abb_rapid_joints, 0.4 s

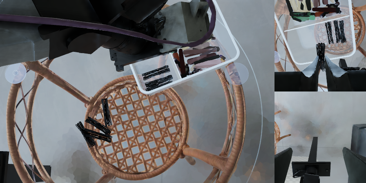R joints -10 85 111 -86 -5 -10, 275 -439 323, 50 0 -87, 2 -100 1, 87. L joints -60 110 89 -43 5 20, 214 19 107, 14 -41 -90, -98 -17 -7, 10. Camera 13 -29 700, 21 9 -97, 2 -100 -9
T_ROB_R: MoveAbsJ [-10.3,84.6,110.6,-86.5,-5.2,-9.8], vmax, fine, tool0;
T_ROB_R: g_MoveTo 87.0;
T_ROB_L: MoveAbsJ [-60.4,110.3,89.2,-43.3,5.2,20.0], vmax, fine, tool0;
T_ROB_L: g_MoveTo 10.0;

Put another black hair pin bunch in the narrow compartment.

T_ROB_L: MoveAbsJ [-61.0,115.9,93.4,-43.2,1.2,7.5], vmax, fine, tool0;
T_ROB_L: g_MoveTo 0.0;
